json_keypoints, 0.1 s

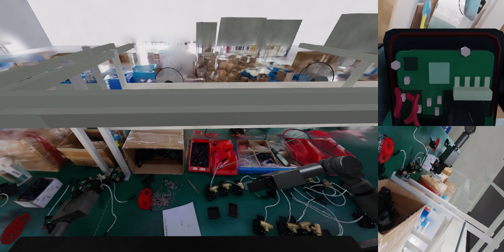R 306 -228 362, -11 95 -29, -49 20 85, 76. L 387 480 213, 98 7 -17, 14 -90 41, 54. Base. Camera 71 -2 837, 78 0 -62, 0 -100 0
{"right": {"points": [319.0, -342.0, 396.8, 329.2, -237.8, 320.9, 282.2, -218.2, 402.2]}, "left": {"points": [269.5, 471.7, 233.4, 392.5, 446.7, 227.9, 382.3, 513.7, 197.4]}, "base": [0.0, 0.0, 0.000]}

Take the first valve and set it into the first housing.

{"right": {"points": [314.5, -342.0, 402.7, 329.5, -234.0, 333.4, 278.1, -218.4, 413.0]}, "left": {"points": [268.3, 464.5, 239.9, 391.2, 449.1, 236.2, 381.8, 503.0, 208.6]}, "base": [-0.2, 0.0, 0.000]}
